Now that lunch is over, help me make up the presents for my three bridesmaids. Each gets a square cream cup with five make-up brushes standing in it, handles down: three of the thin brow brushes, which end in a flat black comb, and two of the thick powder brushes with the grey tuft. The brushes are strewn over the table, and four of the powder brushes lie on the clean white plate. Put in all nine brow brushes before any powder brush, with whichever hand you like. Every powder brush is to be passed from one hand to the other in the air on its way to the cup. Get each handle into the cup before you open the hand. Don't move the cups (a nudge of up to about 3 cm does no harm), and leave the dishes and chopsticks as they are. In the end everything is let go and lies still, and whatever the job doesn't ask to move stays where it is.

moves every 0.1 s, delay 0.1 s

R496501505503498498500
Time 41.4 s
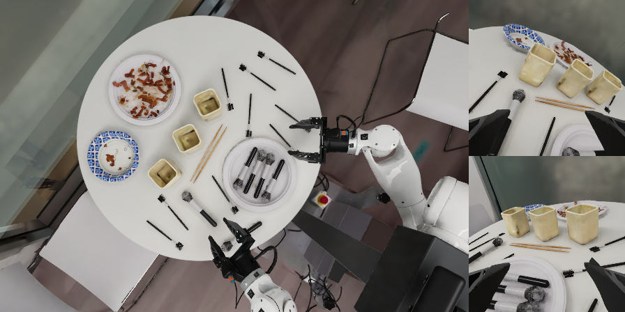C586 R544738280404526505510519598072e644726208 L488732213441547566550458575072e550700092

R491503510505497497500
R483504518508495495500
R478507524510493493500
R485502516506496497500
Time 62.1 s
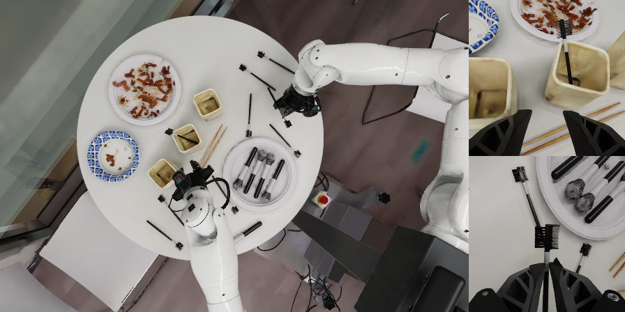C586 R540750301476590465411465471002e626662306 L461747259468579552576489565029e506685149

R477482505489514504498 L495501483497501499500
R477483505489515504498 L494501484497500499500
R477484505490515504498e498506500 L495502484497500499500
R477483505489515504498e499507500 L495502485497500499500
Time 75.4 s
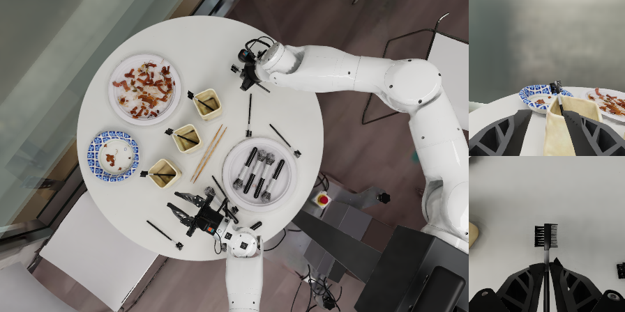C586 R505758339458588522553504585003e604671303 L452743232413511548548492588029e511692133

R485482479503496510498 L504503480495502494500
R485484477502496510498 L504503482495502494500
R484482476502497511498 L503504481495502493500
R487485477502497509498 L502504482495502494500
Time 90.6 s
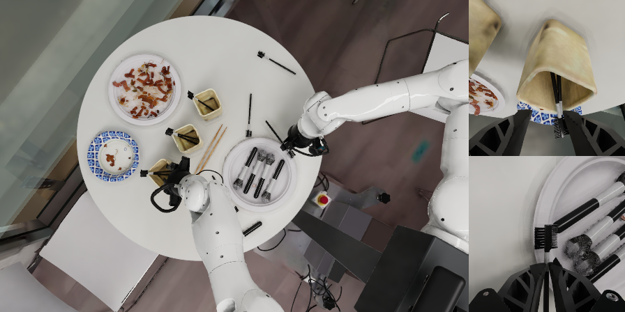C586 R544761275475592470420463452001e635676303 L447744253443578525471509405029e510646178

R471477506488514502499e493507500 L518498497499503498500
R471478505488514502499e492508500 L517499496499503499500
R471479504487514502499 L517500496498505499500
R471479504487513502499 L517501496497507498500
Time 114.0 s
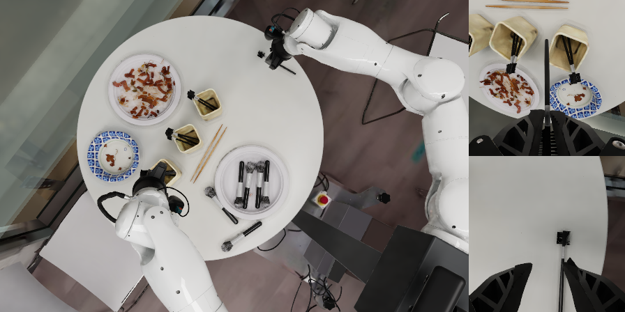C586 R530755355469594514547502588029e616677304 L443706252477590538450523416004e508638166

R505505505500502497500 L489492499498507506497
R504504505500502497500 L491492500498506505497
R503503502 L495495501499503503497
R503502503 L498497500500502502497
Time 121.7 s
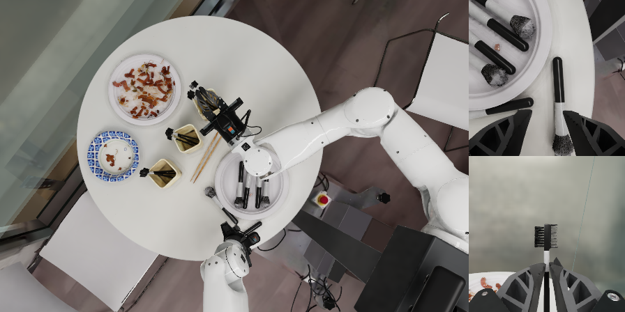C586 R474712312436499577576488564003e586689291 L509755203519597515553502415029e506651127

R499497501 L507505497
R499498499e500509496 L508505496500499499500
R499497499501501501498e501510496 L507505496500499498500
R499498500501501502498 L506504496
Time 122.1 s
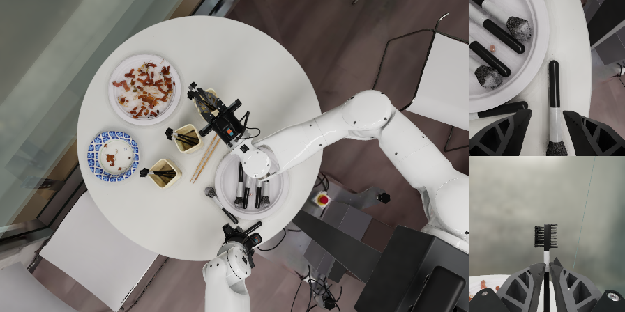C586 R474712312436497577577488563003e586690290 L511756202520597515555502416029e506652126

R499497500 L506504497500499499500
R499497501 L506504497
R499497500501501502498 L506504497499499499500
R500497500 L504503498
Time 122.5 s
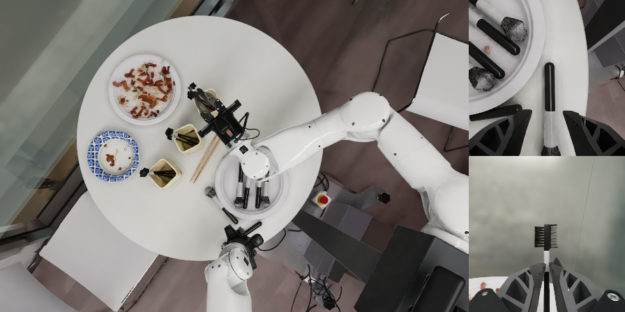C586 R474711312437495577577489562003e586692289 L512758201520597515556501417029e506653125

Re501505498 L502501499
Re502504499
hold
hold
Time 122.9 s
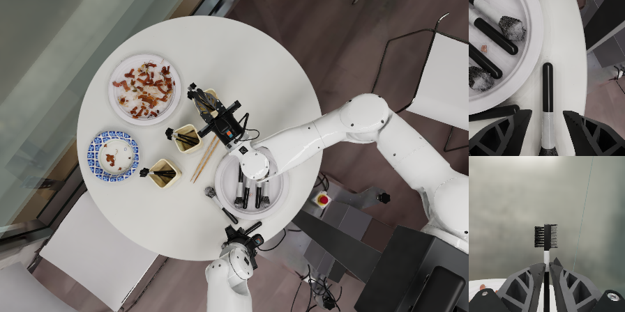C586 R474711312437494577578489562003e586693288 L513758201520597515556501417029e506653125

hold
hold
hold
hold
hold
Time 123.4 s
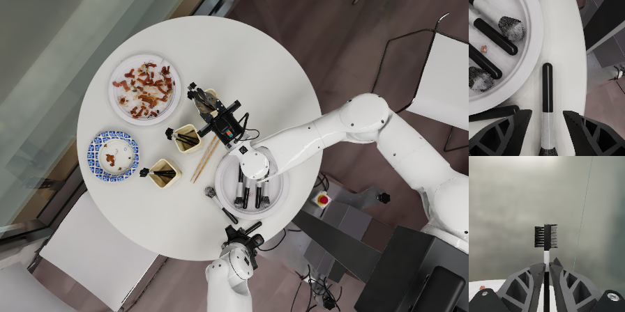C586 R474711312437494578578489562003e585693288 L513758201521597515556501417029e506653125

R500510500
R499520500
R500531500
R500536500
R501535500e502523485
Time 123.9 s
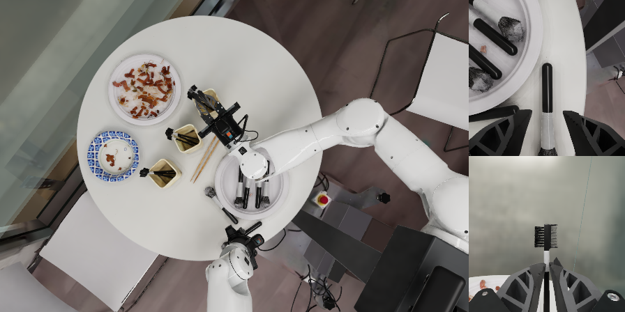C586 R473721312437494578578490562003e585698284 L513758201521597515556501417029e506653125

R501534500e502524483
R502538502
R501532501
R501527501
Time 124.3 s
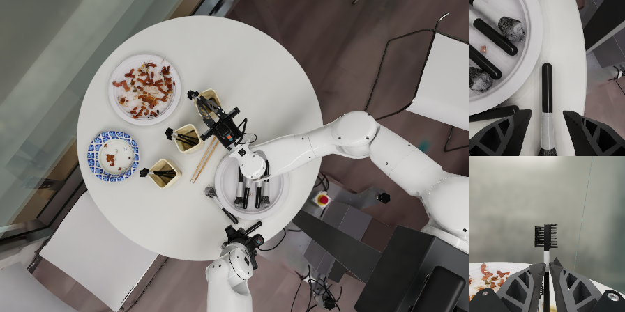C586 R474735312437494578578490562003e584705278 L513758201521597515556501417029e506653125

R500525501
R501519500
R501512500e501508492
R500505500500500499528e502506495
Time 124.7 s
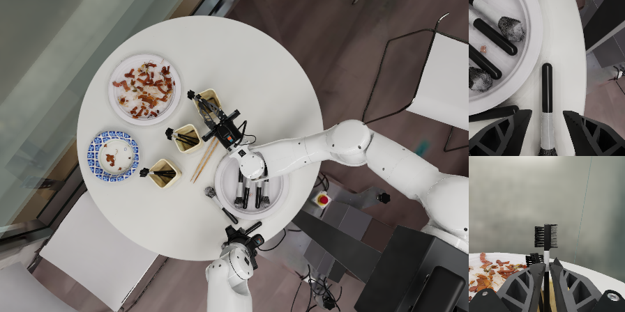C586 R473742312437494577577489562003e583708274 L513758201521597515556501417029e506653125

R501503501499500499528
R499500500500500500519
hold
R504499494
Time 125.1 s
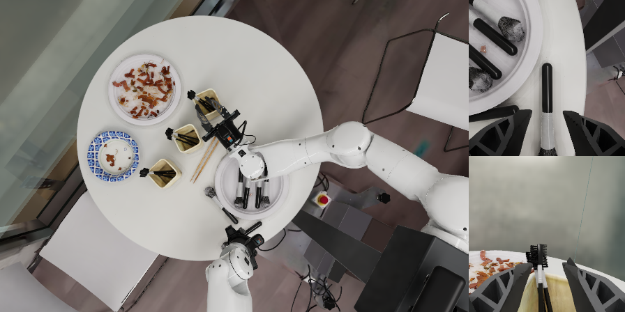C586 R473743312437495578578488562029e584709273 L513758201521597515556501417029e506653125

R509497489
R511498481
R513498476
R513499474499497498500
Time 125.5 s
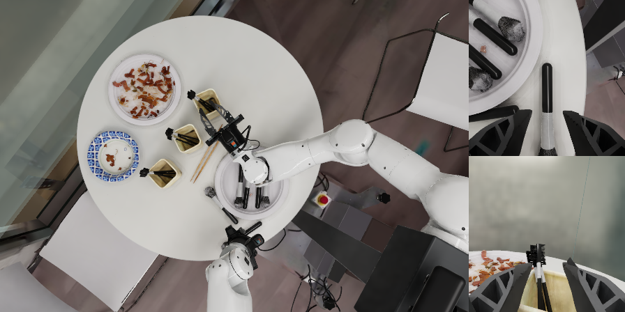C586 R478741306438494578578489561029e587710275 L513758201521597515556501417029e506653125

R511500475499494495500e522508508
R510501476500492492500e527507510
R511503477499491490500
R509501476499489488506
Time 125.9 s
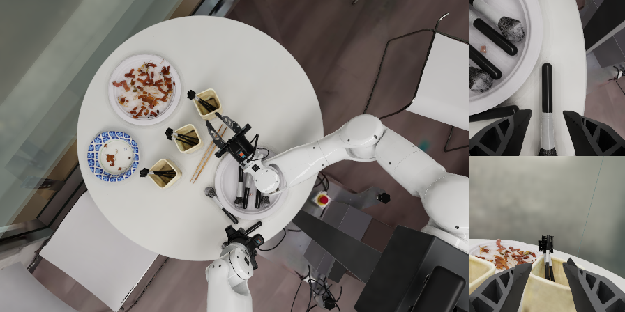C586 R483742297430502572570480569029e595711280 L513758201521597515556501417029e506653125

R507502475498487487506
R506503476499487487506
R506503477499487487500e519492514
R505504477499487486505e517492512
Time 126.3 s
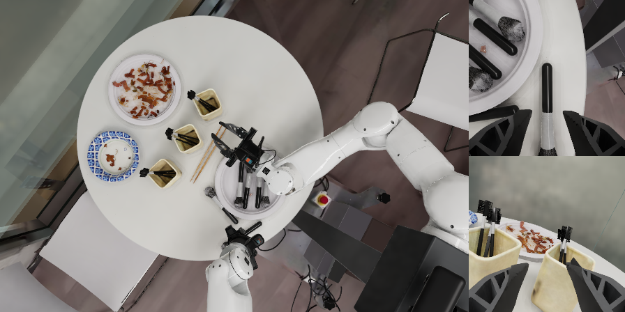C586 R486744287420518557550467580037e603707287 L513758201521597515556501417029e506653125

R505504480499488486500
R503503481499487487505
R503504481499487487500
R503506483499488487500
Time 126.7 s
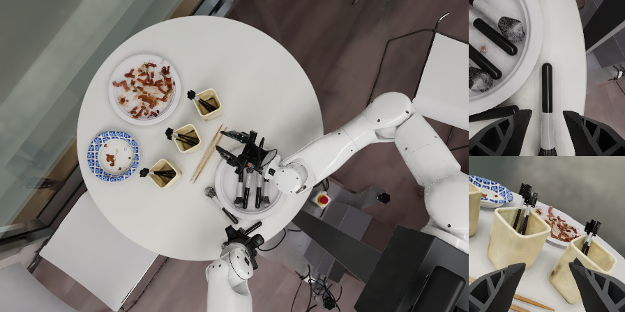C586 R488747279417536542527460588043e608702292 L513758201521597515556501417029e506653125

R502505483499488487500
R502505485500488486500
R502505485500487486500
R502505486499487487500
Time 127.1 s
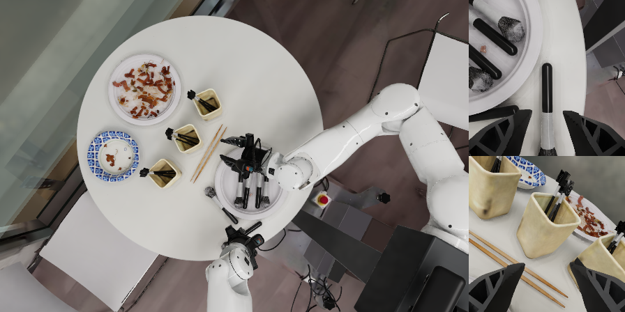C586 R490750272420554526501458591043e608696296 L513758201521597515556501417029e506653125

R501506488499488487500e496489505
R501506489500488486500e492489504
R499505492500488487500
R498504493500488487500
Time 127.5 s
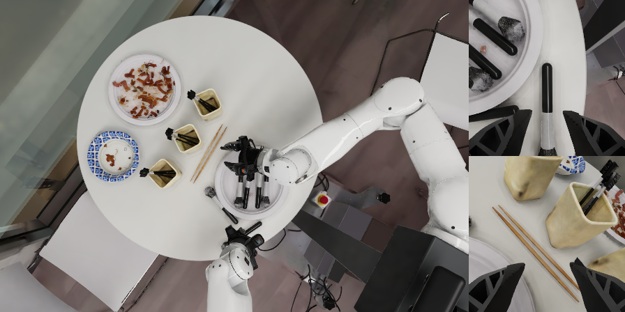C586 R491753267429570511476461589043e605690298 L513758201521597515556501417029e506653125

R500507494500488486500
R499505494500488487500
R499506496501489487500
R499506497501488486500e473471498
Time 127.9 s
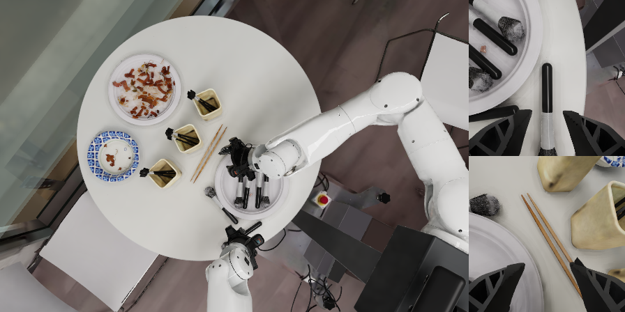C586 R491756263445583499453469583043e597682298 L513758201521597515556501417029e506653125

R500506498501488486500e471468496
R499504503501488487500
R499506502501488486500
R499505504501489486500
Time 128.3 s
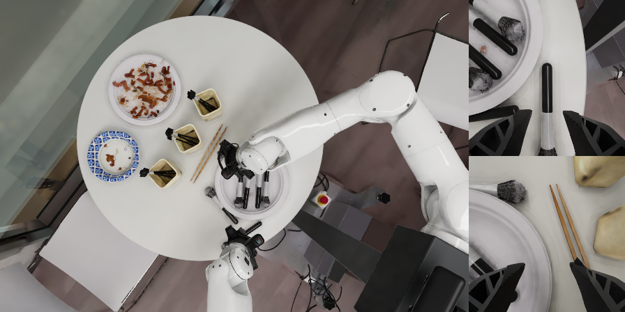C586 R492759261465593490432482571043e586671295 L513758201521597515556501417029e506653125

R499504503501489486500
R499503505501490488500
R498502505501491490500
R499503505501493492500
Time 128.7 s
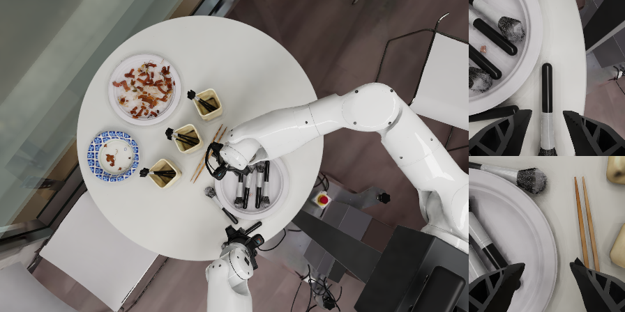C586 R492760260485598485419496559043e575666288 L513758201521597515556501417029e506653125

R499502504501495494500
R499501504501498497500
R499500503
hold
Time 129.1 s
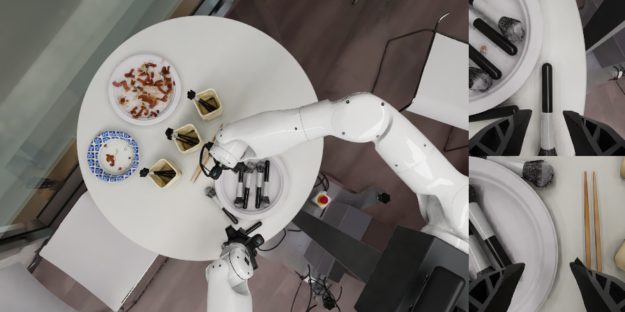C586 R492761261490598485417500556043e571665284 L513758201521597515556501417029e506653125

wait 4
R500508500
R500517500
R501526500
R501529500
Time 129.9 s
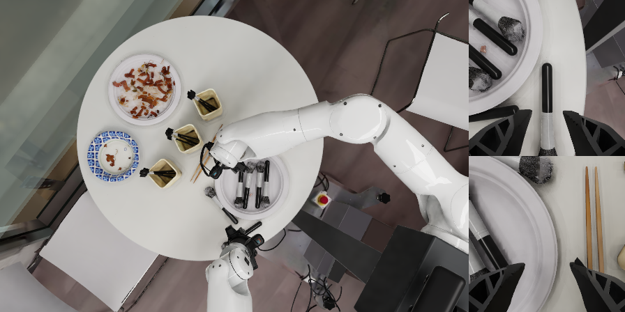C586 R492766261490598486417500556043e570667283 L513758201521597515556501417029e506653125

R501524500
R501518500
R500511500
R501508500
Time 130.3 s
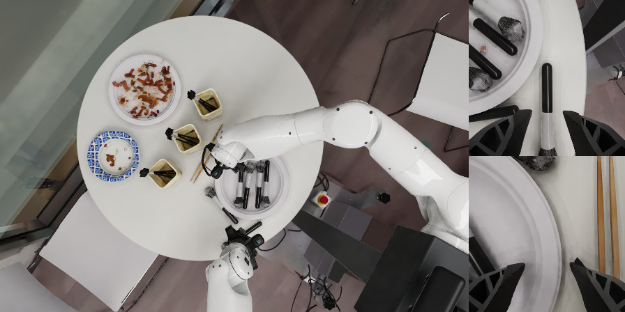C586 R492774261490598486417500556043e569672282 L513758201521597515556501417029e506653125

R500504500500500500475
R499502500500500499475
R499501500500500500487
R500501500500500500493
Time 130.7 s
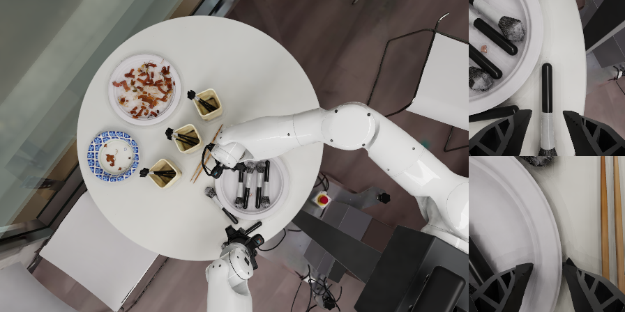C586 R492775261491599486417500556027e569673281 L513758201521597515556501417029e506653125

R500501500500500500493
R500501500500500500493
R502500502500501500490
R504500504500503500490
R507499509500506500490
R509499512500508500490
